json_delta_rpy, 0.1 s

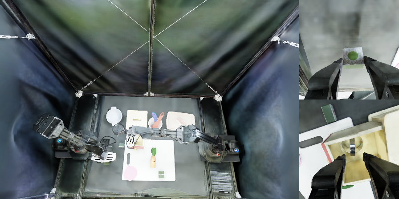R 35 109 125, 3 15 -99, 97 -26 -1, 26. L -114 279 53, -10 0 -99, 1 -100 0, 37. Camera -212 11 1236, 44 -1 -90, 2 -100 2

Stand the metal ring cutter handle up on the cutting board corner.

{"right": {"position": {"x": -0.2, "y": -1.1, "z": -11.3}, "rotation": {"roll": -0.3, "pitch": 0.0, "yaw": 0.2}}, "left": {"grip": 0.39}}
